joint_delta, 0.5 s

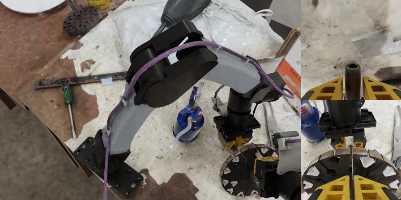R joints 24 44 27 -28 -20 -12, 202 -80 138, 47 58 -66, 72 -69 -9, 1. L joints -33 115 74 -52 20 -82, 258 -5 28, -22 -25 -94, 76 -65 -1, 18. Camera -110 0 729, 42 32 -85, 61 -79 0

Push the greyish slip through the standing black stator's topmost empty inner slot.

R507526492531502510499 L497502499502497500494
